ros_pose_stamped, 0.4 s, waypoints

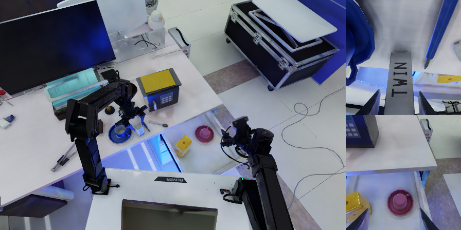R 261 -247 141, 78 39 -50, 44 -90 -1, 55. L 277 176 71, -34 -29 -90, 65 -76 0, 44. Camera -105 -2 873, 50 1 -87, 6 -100 2
right_pose: {position: {x: 0.2614, y: -0.2465, z: 0.1414}, orientation: {x: -0.843, y: -0.196, z: -0.487, w: 0.116}}
right_gripper: {position: 0.0549}
left_pose: {position: {x: 0.2773, y: 0.1760, z: 0.0705}, orientation: {x: 0.912, y: 0.340, z: -0.214, w: 0.080}}
left_gripper: {position: 0.0437}

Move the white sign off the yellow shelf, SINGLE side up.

right_pose: {position: {x: 0.2614, y: -0.2465, z: 0.1413}, orientation: {x: -0.843, y: -0.196, z: -0.487, w: 0.116}}
right_gripper: {position: 0.0548}
left_pose: {position: {x: 0.2767, y: 0.1740, z: 0.0660}, orientation: {x: 0.937, y: 0.349, z: -0.027, w: 0.012}}
left_gripper: {position: 0.0456}
